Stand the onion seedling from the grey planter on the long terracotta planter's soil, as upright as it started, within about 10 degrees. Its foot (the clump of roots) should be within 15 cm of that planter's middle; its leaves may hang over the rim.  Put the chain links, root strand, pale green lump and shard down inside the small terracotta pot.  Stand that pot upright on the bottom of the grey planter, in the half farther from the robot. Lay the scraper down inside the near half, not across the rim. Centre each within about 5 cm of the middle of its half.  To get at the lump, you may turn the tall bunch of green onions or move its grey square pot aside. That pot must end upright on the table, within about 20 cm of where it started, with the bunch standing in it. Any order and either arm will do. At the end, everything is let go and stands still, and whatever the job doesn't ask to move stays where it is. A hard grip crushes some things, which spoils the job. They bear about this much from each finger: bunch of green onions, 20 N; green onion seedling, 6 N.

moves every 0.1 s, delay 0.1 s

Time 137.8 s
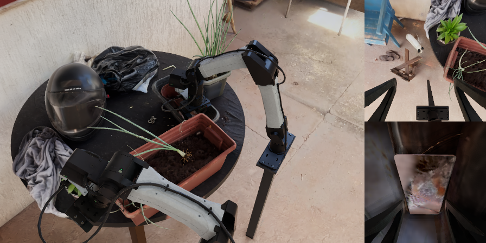C547 R517763498497600497582504557074 L444696363462589525553499585098

R500509497
R500509497
R500509498
R500507498
R500504500
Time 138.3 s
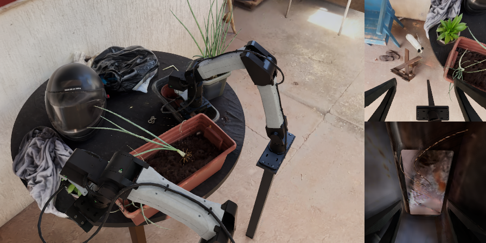C547 R517764498499600497582502558074 L444696363462589525553499585098

hold
hold
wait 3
R500495499500500502500
R500488498501500504500
R500481498502500506500
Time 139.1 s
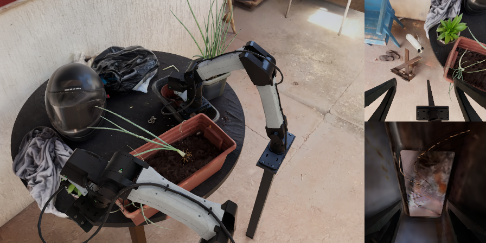C547 R517765498499600498581502558074 L444696363462589525553499585098

R500473497503500509500
R500463497504499511460
R502460495504499510460
R503452494504499511482
R503444494504499513500
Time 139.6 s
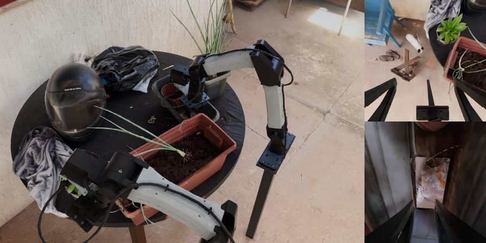C547 R515754497488599503580508559035 L444696363462589525553499585098

R503443500507494512500
R502446505510488510500
R505456511512481505500
R510464516513477502500
R515469526513478501500
